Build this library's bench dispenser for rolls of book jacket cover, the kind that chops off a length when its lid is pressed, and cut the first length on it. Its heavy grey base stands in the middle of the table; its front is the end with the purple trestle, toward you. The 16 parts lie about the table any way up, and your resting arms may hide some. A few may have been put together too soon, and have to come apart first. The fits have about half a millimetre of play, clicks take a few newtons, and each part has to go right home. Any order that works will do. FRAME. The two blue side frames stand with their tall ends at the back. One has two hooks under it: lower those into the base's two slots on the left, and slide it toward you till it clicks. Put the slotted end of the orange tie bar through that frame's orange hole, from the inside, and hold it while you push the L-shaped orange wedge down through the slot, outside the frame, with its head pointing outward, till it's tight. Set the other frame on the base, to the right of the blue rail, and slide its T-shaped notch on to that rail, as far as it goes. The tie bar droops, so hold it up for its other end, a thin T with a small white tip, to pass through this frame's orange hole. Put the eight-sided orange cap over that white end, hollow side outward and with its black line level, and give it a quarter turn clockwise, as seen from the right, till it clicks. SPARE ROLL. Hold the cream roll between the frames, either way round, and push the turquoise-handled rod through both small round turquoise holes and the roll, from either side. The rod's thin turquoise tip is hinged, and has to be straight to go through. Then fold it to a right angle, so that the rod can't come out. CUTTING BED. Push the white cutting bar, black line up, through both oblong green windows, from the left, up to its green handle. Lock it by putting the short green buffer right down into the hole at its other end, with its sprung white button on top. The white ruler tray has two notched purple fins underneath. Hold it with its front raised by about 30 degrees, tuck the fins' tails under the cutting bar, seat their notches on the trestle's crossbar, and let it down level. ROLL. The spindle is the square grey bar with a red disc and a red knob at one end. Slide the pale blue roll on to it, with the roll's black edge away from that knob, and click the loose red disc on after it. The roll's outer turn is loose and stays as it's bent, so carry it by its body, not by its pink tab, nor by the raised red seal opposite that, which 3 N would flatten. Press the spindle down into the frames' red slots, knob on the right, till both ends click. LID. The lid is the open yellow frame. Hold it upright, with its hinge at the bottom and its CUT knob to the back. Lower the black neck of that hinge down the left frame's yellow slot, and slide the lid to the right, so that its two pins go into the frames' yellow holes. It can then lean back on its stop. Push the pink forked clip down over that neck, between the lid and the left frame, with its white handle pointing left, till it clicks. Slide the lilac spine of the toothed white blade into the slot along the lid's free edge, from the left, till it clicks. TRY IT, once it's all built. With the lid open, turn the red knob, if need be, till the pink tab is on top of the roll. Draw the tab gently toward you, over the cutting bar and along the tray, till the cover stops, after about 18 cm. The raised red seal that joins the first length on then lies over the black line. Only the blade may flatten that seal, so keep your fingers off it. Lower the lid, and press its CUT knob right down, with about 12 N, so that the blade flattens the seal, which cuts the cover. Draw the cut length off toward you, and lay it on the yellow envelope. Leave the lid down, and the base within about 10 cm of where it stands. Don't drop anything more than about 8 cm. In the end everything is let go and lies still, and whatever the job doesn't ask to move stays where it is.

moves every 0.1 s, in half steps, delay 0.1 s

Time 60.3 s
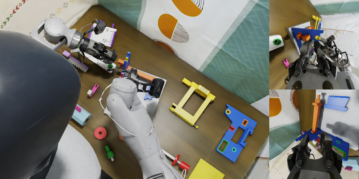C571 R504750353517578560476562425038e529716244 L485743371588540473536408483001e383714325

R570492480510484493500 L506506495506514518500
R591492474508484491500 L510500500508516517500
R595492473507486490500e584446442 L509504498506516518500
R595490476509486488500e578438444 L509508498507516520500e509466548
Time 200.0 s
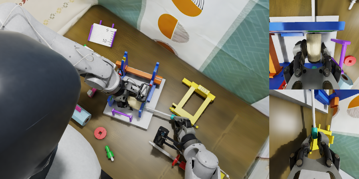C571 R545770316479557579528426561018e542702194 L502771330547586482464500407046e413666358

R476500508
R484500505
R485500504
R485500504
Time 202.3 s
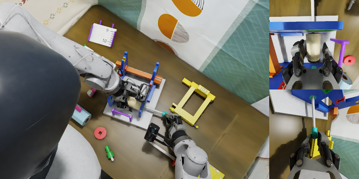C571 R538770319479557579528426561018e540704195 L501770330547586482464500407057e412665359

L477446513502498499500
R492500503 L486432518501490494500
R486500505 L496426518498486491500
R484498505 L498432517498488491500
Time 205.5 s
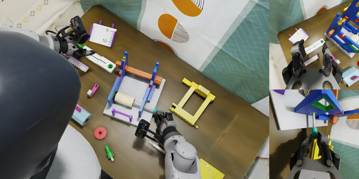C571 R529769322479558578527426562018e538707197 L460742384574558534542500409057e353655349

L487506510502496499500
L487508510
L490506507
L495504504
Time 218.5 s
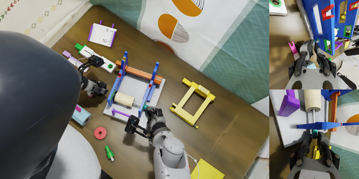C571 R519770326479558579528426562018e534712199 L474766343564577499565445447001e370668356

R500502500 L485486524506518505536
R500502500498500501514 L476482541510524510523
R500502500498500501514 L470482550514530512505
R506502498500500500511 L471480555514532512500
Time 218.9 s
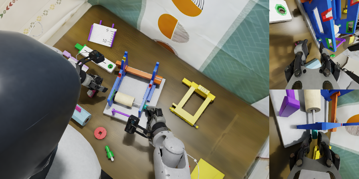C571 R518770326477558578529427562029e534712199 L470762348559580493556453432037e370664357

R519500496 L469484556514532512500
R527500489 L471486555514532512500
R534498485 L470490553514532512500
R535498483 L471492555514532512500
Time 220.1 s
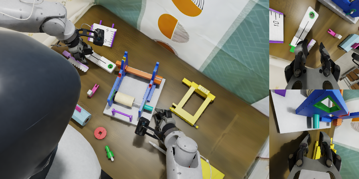C571 R528773324474562574528431567030e538709201 L452759377528595485501484401037e377652360

R519512506494500499500 L472506549514532512500
R514508502497500500475 L471510552514532512500
R508502501499500498475 L472512549511532512500
R506502501499502498486 L472516549512532513500
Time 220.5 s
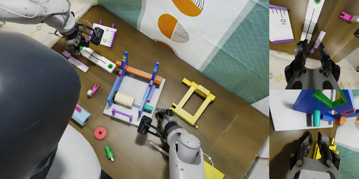C571 R529775325473564572528434570005e539710204 L445761388515598489474493404037e383652361

R506502501 L471520545512530513500
R506500501 L481514524506518508500
R504502499 L484514519505514506500
R503502500 L484514522506516505500
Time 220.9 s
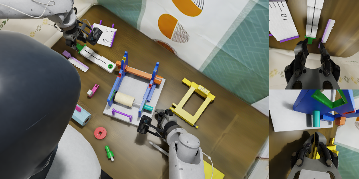C571 R529775325473564572528434570002e539710204 L441764396507600494458498409037e387653362

L483514520505516506500
R500500503 L485514516505512506500
L493510510502508503500
R500500500 L494508505501506502500
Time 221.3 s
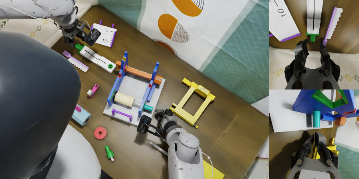C571 R529775326474564572528434570002e539710204 L439766399504600497450499413037e389654362

R500500500 L492508509502506503500e518492501
R498500501 L492510509502508503500e521490502
R498502501 L491506514504508505500
R497502502 L491506514504508505500
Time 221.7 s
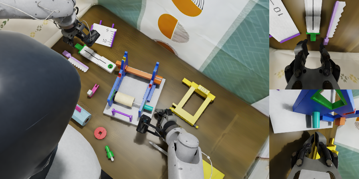C571 R528775326474564572528434569002e538710204 L437767401502600498446500416037e391653362

L495506506502506503500
L497506500
L498504497e507494500
L499504498
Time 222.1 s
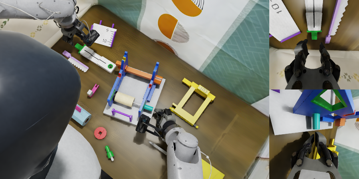C571 R528775326474564572528434570002e538711204 L436768402500600499443500418037e392654362

hold
hold
hold
hold
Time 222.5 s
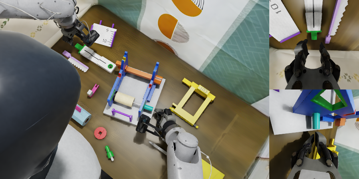C571 R528775326474564572528434570002e538711204 L437768402500600499443500418037e394654362

hold
L499518498
L499530498497498500500
L498528497
L497524500
L500522500
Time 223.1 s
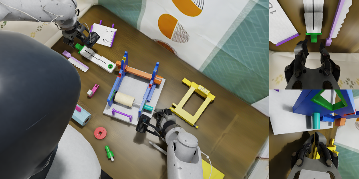C571 R528775326474564572528434570002e538711204 L436773402500600498444499417037e396657362

L499520498e522504499
L502516499e522500499
L497514502
L500508503
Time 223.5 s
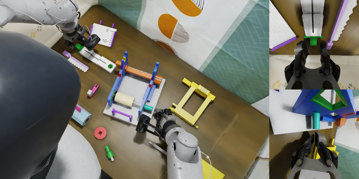C571 R528775326474564572528434570002e538711204 L437776402501600498444499417037e399658362

L497510500
L498512501
L497512500
L499506498500500500463
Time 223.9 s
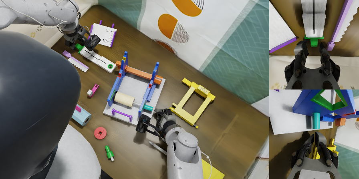C571 R528775326474564572528434570002e538711204 L436778402500600498444499417037e400659361

L500502500500500500463e510494500
L500500500500500500478e510494500
L500500500500502500479
L499500498500500500479
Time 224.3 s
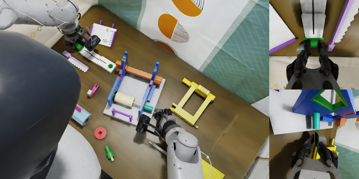C571 R528775326474564572528434570002e538711204 L437778402501600498444499417022e401659361

L499500498500500500479
hold
hold
hold
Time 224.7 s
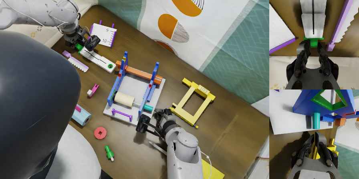C571 R528775326474564572528434570002e538711204 L436779402501600498444499417022e400659361

hold
L500486500
L500472500
L498454487500496500490
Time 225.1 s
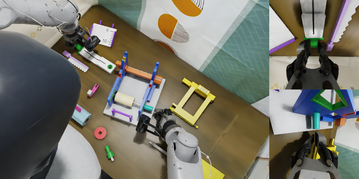C571 R528775326474564572528434570002e538711204 L436776401500600498444499417022e399656362

L493444470500494500490
L497462480
L502484496
hold
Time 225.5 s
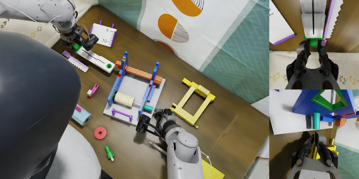C571 R528775326474564572528434570002e538711204 L435769397500600498445498416022e394650362

hold
L500498503
L500498503
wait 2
Le474518499
Le453538498
L505502496e448552494
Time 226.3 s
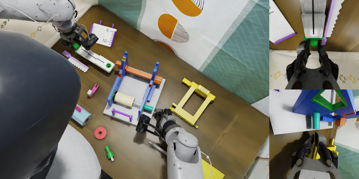C571 R528775326474564572528434570002e538711204 L435769398500600498446498416022e391653362

Le448558491
L491502504e446564485
L474504509e446572481
L467504513
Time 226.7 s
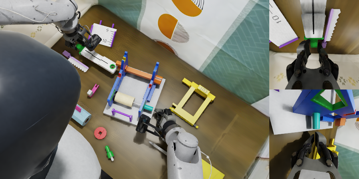C571 R528775326474564572528434570002e538711204 L439769396503600497445499416022e385661361

L471498515
L480496513e472534489
L483498510e474534489
L481498512
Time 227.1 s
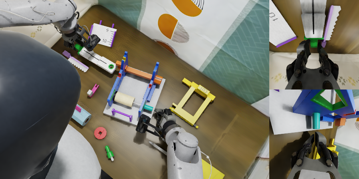C571 R528775326474564572528434570002e538711204 L438770396502600497445498416022e383664360

L475498514
L488496511
L498496507
L499494506
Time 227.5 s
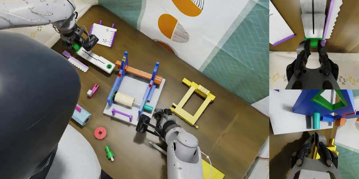C571 R528775326474564572528434570002e538711204 L436770397500600498446498416022e381666359

L498496504
hold
hold
hold
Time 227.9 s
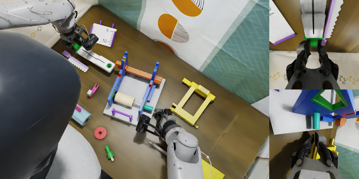C571 R528775326474564572528434570002e538711204 L435769398500600498446499416022e380666359

hold
L492492473500496500490
L486484445500492500490
L487478432499492498490
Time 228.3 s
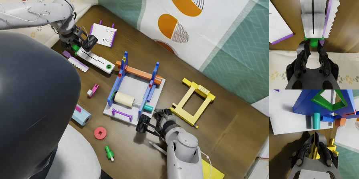C571 R528775326474564572528434570002e538711204 L434768392500600498449499414022e376665358

L487480432499492498490
L484482432500490500490e460472490
L482482430500490500490e463474491
L489486456
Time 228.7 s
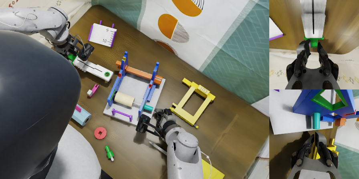C571 R528775326474564572528434570002e538711204 L431764379501600499455499411022e368661356

L489488456500496500490
L488484444500492500490
L485486434497492500490
L489490456499494498490
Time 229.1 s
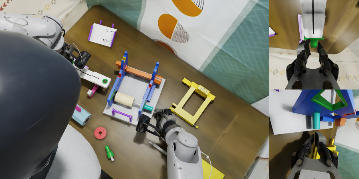C571 R528775326474565572528434570002e538711204 L428761368501600498459499409022e362659354

L493492465500496500490
L495492466500494500490
L496492465
L495494474498496501490
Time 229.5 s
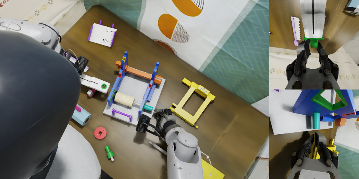C571 R528775326474565572528434570002e538711204 L427760362501600499462499407022e359658352

L496496478
L497498482
L496498485
L502498486500498500490
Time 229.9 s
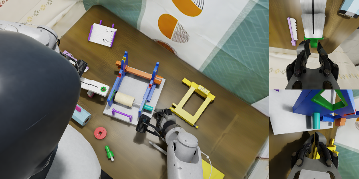C571 R528775326474565572528434570002e538711204 L427759358501600498463499407022e358658352

L505500486
L506500485
L504500489
L502500496
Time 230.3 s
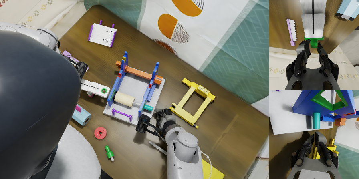C571 R528775326474565572528434570002e538711204 L428758356501600499464499407022e358658352

hold
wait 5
R497500500 L505502496502498499490
R496498501 L510504493500496497490
R493498500 L507502492
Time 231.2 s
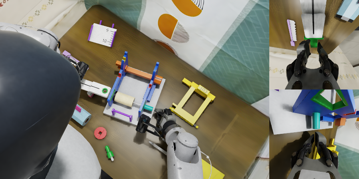C571 R528775326474565572528434570002e538711204 L429759356502600499465500406022e358658352

R491498502 L502500496
R494500499
hold
hold
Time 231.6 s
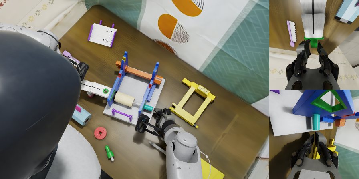C571 R527775326474565572528434570002e538711204 L429759355502600498465499406022e359659352

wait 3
L504500499
L509500498
L512500499502502499490
L512500499
L507500500
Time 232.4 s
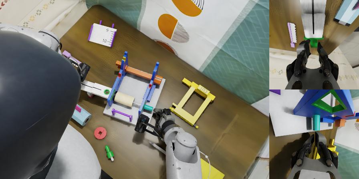C571 R527775326474565572528434570002e538711204 L431759354503600499465500406022e359659352

L503498500
hold
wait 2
L515498496
L527500492
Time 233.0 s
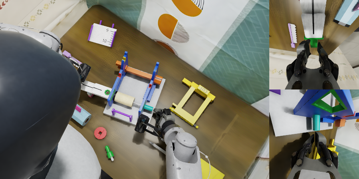C571 R527775326474565572528434570002e538711204 L432759354502600499465500406022e361659353

L533500490
L533500490
L533500490
L532500489
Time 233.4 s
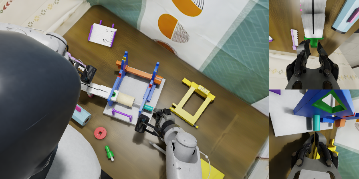C571 R527775326474565572528434570002e538711204 L438759352503600499465500406022e366660355

L530500490
L530500490
L530500490
L530500490
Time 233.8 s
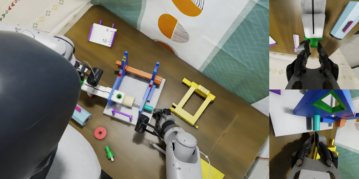C571 R527775326474565572528434570002e538711204 L444758349503600499465500406022e372662358

L532500489
L532502489501502502490
L530502490
L530500490
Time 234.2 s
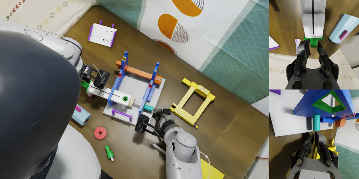C571 R527775326474565572528434570002e538711204 L450759347502600500464500407022e378663359

L532500489
L530500490
L518502494
L514502495
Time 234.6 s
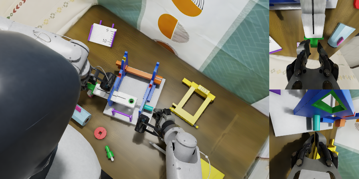C571 R527775326474565572528434570002e538711204 L456758345502600499464500407022e383664360

L514502495
L516500495
L514500495e521492504
L514500495e521490504
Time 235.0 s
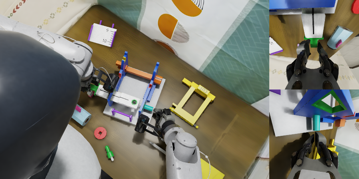C571 R527775326474565572528434570002e538711204 L459758344502600499464500407022e386665360

L513500498
L510502497
L504502499
hold
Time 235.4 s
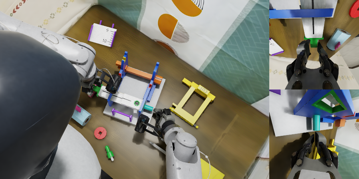C571 R527775326474565572528434570002e538711204 L461758343502600499464500407022e389664361

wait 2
L503500500
L507500500
L509500498
L510500497
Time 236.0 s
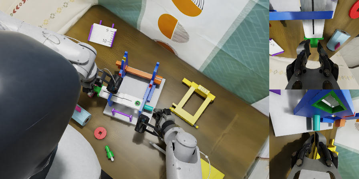C571 R527775326474565572528434570002e538711204 L462758343502600499464500407022e390664361

L508500497
L504500499
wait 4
L512500496
L522500493
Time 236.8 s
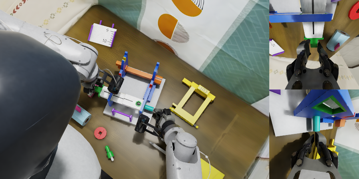C571 R527775326474565572528434570002e538711204 L462758342501600500464500407022e391664361

L528500491
L533500487
L532500489
L500500500500500500490
